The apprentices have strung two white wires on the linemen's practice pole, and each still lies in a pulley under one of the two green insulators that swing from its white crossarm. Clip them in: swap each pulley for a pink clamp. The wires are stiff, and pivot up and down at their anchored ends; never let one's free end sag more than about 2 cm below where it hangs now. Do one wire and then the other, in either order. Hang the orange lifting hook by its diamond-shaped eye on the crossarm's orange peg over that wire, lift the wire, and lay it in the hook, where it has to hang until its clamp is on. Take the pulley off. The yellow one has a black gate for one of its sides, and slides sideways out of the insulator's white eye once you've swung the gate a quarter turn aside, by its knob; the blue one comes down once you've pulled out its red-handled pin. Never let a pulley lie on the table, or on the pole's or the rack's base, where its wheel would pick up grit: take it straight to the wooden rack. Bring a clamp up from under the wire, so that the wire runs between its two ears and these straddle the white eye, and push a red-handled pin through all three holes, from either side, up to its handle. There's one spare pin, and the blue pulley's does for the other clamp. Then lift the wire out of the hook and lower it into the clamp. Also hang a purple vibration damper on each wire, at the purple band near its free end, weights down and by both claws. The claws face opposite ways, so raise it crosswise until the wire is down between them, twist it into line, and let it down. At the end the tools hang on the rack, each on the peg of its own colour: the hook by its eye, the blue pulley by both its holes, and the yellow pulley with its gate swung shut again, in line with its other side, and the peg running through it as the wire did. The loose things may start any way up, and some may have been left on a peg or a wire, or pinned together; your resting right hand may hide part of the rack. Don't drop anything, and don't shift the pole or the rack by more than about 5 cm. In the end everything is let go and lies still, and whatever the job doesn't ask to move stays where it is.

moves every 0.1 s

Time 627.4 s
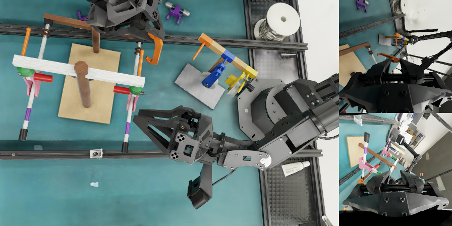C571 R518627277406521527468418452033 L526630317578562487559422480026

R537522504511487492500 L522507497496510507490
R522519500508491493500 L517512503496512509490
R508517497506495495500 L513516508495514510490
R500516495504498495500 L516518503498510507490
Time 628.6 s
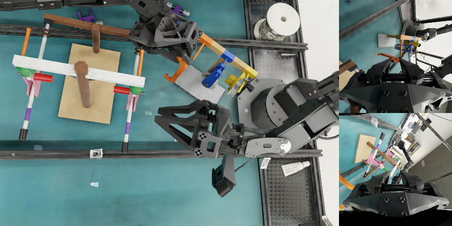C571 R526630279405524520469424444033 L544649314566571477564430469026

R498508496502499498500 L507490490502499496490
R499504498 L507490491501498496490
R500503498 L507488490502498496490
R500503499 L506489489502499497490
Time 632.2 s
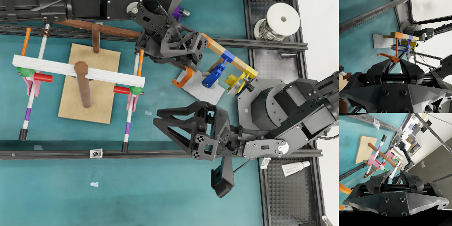C571 R526631278405525520468425443033 L548649311570569481562428468026

L498494499
L498494499
L498494499
L498495499
L498494499
L498494499
L498494499
L498494499
L497495499
L498494499
L498493499
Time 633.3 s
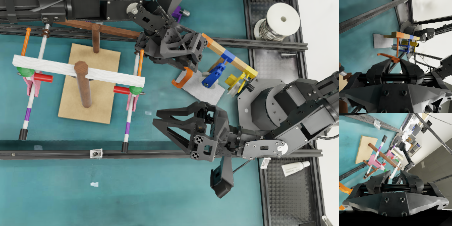C571 R526632278405525520468425442033 L548649311569569481563429469026

L499492500
L499492500
L499492500
L499491500
L499491500
L499492499
L499494500
L499497500
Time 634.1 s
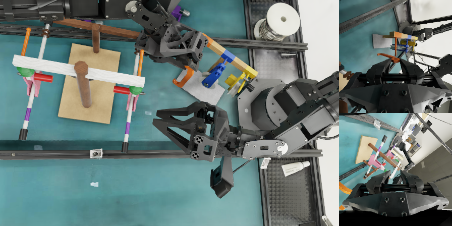C571 R526632278405525520468425442033 L548647311570569481562428468026

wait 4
L500499501
L501499503
L503500504
L505499507
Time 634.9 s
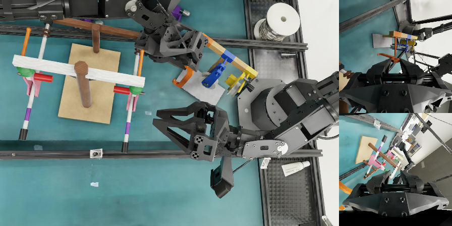C571 R526632278405525520468425442033 L548646310570569480561428468026

L505501508
L505506510
L506511511
L506512510
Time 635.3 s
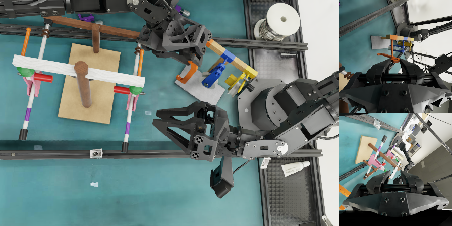C571 R526632278405525520468425442033 L549644312571568480560427468026

L506512509
L506512510
L505513509
L505513512
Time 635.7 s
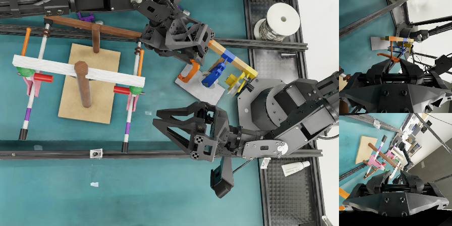C571 R526632278405525520468425442033 L550644313571568480560427467026

L506513514
L505512514
L503512513
L502512512
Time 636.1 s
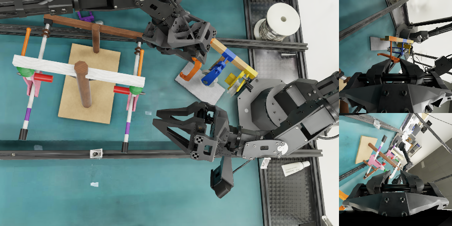C571 R526632278405525520468425442033 L551644314571568480560427467026

L502512510
L502512510
L502512509
L501512509
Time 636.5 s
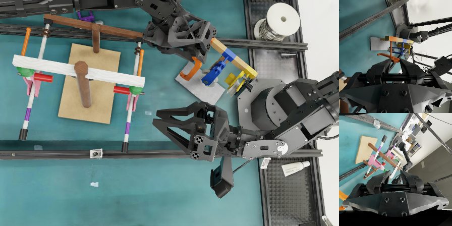C571 R526632278405525520468425442033 L551644314571568480560427467026

L501512509
L502512509
L502516512
L502519514498498502490
L503522516498497502490
L502520515498498502490
L500512512500498501490
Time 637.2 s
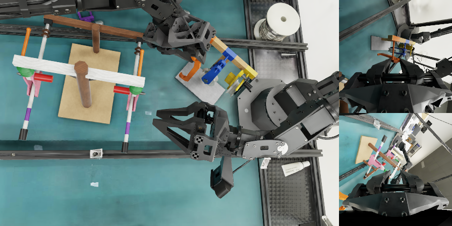C571 R526632278405525520468425442033 L552647315570568479561427469026

L500502506501499500490
L500502503
L500503503
L500502503
L500503502
L500502503
L500502502
L500501504
L500501504
L500501503
L500501503
L500501503
L500501503
L500501503
L500501503
L500501502
L500501502
L500501502
L500501502
L500501502
L499501502
L497501503
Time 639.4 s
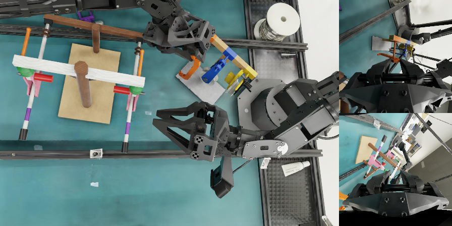C571 R526632278405525520468425442033 L551648316570568480561428468026

L495500503
L495497502
L495495503
L495494501
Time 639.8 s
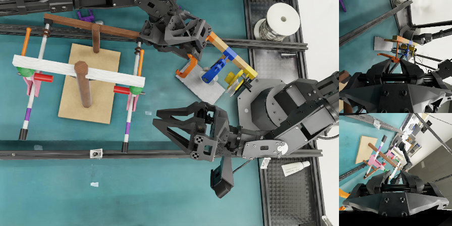C571 R526632278405525520468425442033 L550648317570569480562428468026

L497495500
L499497499
L500497497
L500497497
L500496497
L500496497
L500496497
L500496497
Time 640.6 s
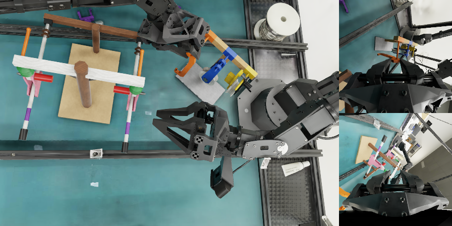C571 R526632278405525520468425442033 L549648318570569481562428468026

L500496497
L500496497
L500496497
L500496497
L500496497
L500497497
L501499498
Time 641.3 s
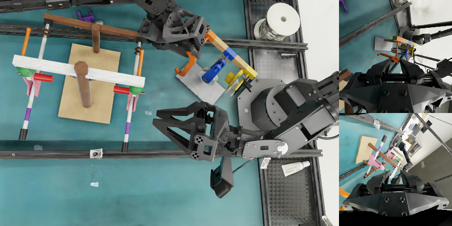C571 R526632278405525520468425442033 L549647318571568481561428468026

L501500498
L501500498
L500501498
L500501498
hold
L502500501
L503501502
L505501503
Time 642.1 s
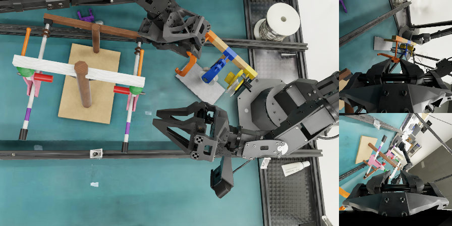C571 R526632278405525520468425442033 L549646318571568480561427468026

L506503506
L506507507
L506512509
L507512510
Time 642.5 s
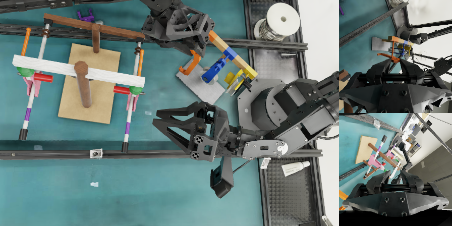C571 R526632278405525520468425442033 L551644318571567479560427467026

L506512512
L506512513
L505512513
L503512513
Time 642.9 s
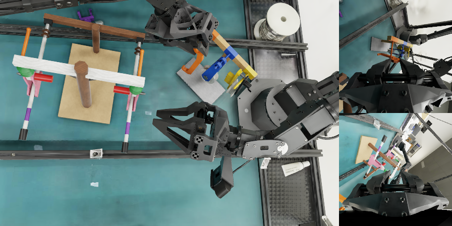C571 R526632278405525520468425442033 L552644319571567479559427467026

L502512510
L501513509
L501512509
L501509508
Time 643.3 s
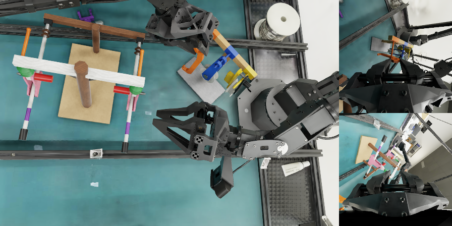C571 R526632278405525520468425442033 L553645319571567479560427467026

L500509508
L500508508
L500509508
L500509508
L500509508
L500508507
L500508507
L500509507
L500509507
L499508507
L500508508
L500509507
L500508508
L500508508
L500509507
L500509507
R502504509505504495500 L496506502
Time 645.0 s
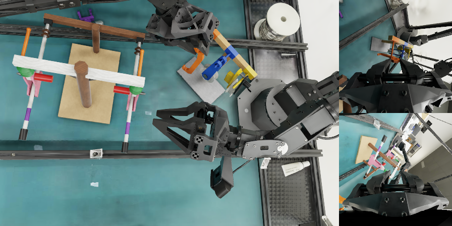C571 R526632278406526520467426442033 L553646319571567479560427468026

R504507518509508490500 L492504496
R505507524511510487500 L489501492500500500490
R505506527510511485500 L488487487
R505505525509510486500 L482477493504500497490
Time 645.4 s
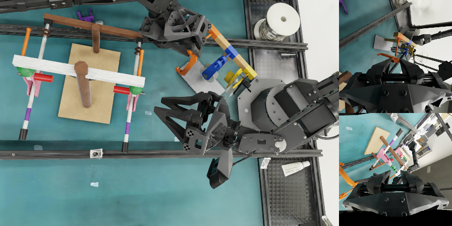C571 R528635286414537534450441437033 L549647319570568480561428468026

R504502522507509488500 L475472501507498497490
R503502518506508489500 L473471507509497497490
R502500519506507489500 L472472513510496497490
R501501520506506488500 L471474517511495497490
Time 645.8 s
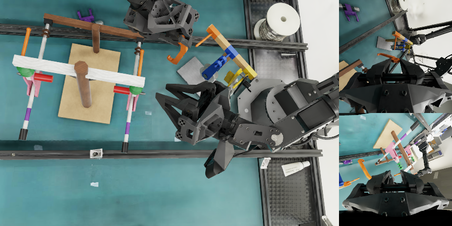C571 R529635293423546545436455437033 L540638321573567489560429463026

R501500520505506489500 L473478520511494497490
R501500520505505488500 L473481523509495498490
R500499520506503487500 L471485526508495499490
R499499520505503487500 L472488526507496499490
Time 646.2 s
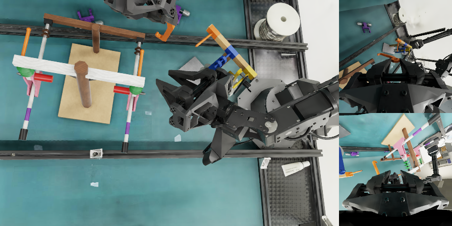C571 R530635300433553552427470438033 L531630329576565501560431459026

R499499520505500487495 L468489522506496500490
R498500521505498487495 L465490517505496502490
R497501521504497488500 L465491512505497502490
R496498523504494487500 L478496506503499502490
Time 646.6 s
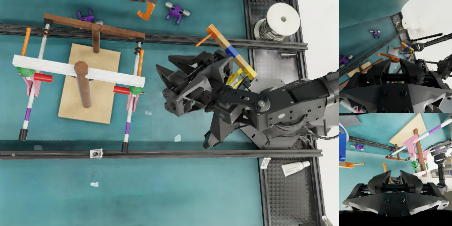C571 R530635307442561555425487435030 L520625335575565508562434458026

R495497526505490486500 L490502503
R496488531505487487500 L497506500
R497479533504486488500 L499506499
R499473533504485491500 L499506499
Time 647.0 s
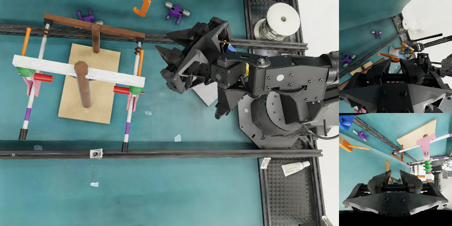C571 R529632318446568550437507423030 L519625336575565509562434458026

R500473530504485493500 L499506499
R499478521503489497500 L499506499
R498485519504490498500 L500505500
R497491517506489499500 L500504500
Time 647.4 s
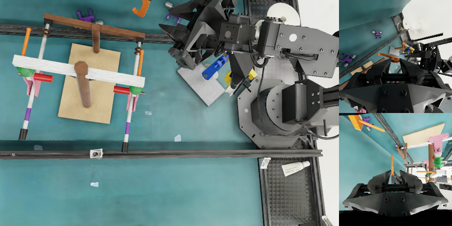C571 R530626326445570545450515415030 L518625336575566509562434458026

R498492519506490499500 L500504500
R498494513504493500500 L500504500
R496498508502497501500 L500504500
R493501504 L500504500
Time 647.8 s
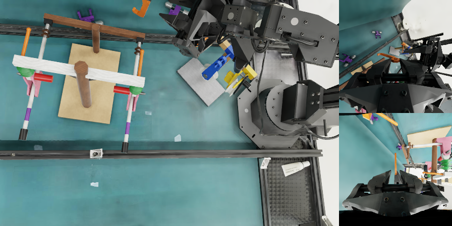C571 R529626331443569544456519412030 L518625336575566509562434458026

R492503503 L500503500
R493505504 L500503500
R494505505 L501502500
R494505505 L501502500
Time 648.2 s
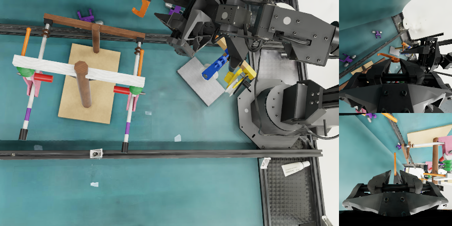C571 R527627332442569544456519412030 L518626336575566509563435457026

R494505505
R496503503
R498501502
R499501501
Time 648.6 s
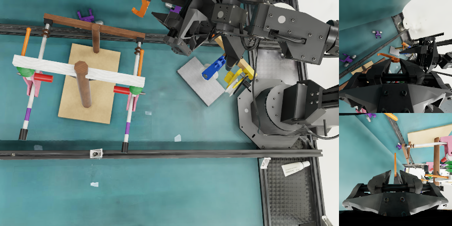C571 R526628333442568544456519412030 L518626336575566509563435457026

hold
L501502499
L501502499
hold
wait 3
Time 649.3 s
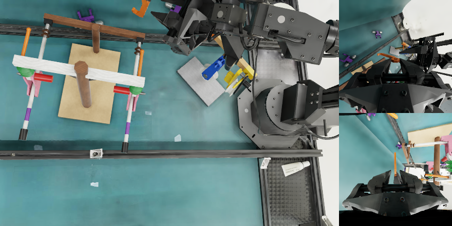C571 R526628333441568544457519412030 L518626336575566509563435457026

hold
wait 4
R495504503 L500499500
R491508506
R491509507 L500499499
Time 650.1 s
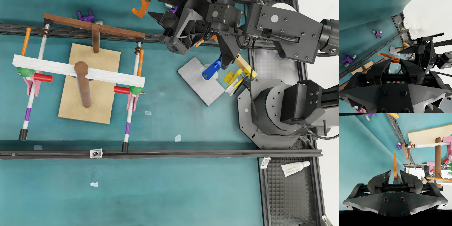C571 R524631334442568544457520412030 L518626336574566509563435458026

R492507506
R492506505
R493504505
R493503504
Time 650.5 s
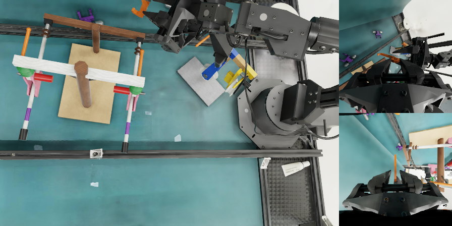C571 R522634336442569544457520412030 L518626336574566509563435458026

R495501503
R494500503
R494500504
R493500504
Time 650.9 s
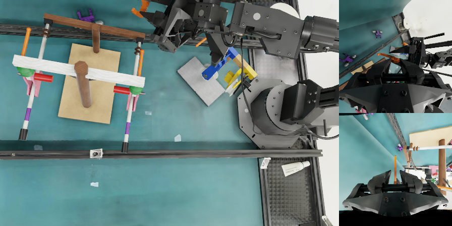C571 R521636337442569544458520412030 L518626336574566509563435458026

R495498502
R496495502
R497495501
R497494501
R497494500
R497494500
R497494500
R497494500
R497494500
R497494500
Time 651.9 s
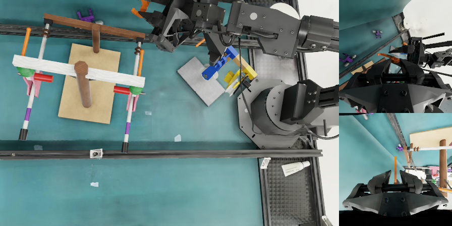C571 R520636337442569544458521412030 L518626336574566509563435458026

R497494500
R498495500
R499496500
hold
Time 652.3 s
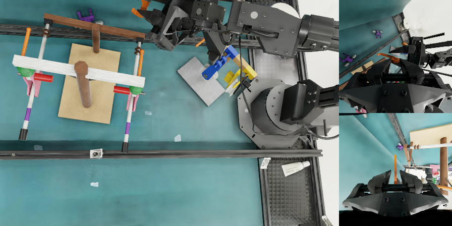C571 R520635338442568544457520412030 L518626336574566509563435458026

hold
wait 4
R500499500501500500470
R500499500501500500470
R500499499501499500484
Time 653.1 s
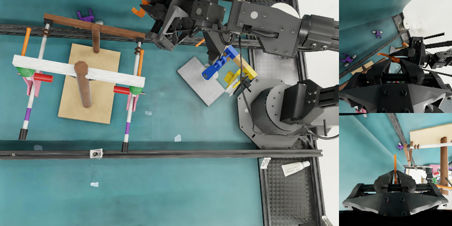C571 R520635338442568544457520412007 L518626336574566509563435458026

R500500500501499500493
R500500500500499500493
R500500500500499500493
hold
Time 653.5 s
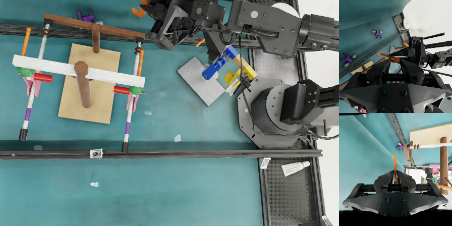C571 R520635338442568544457520412007 L518626336574566509563435458026

hold
hold
hold
R501500500 L500499500500500500516
L500498500500500500516
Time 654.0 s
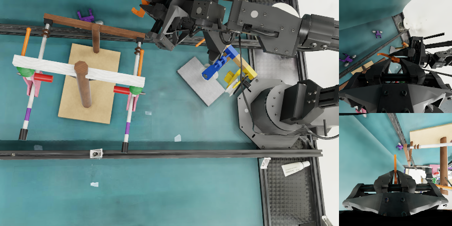C571 R520635338442568544457520412007 L518626336574566509563435458034

L500498500500500500512
hold
R503497498 L489491499
R506495496 L479481497
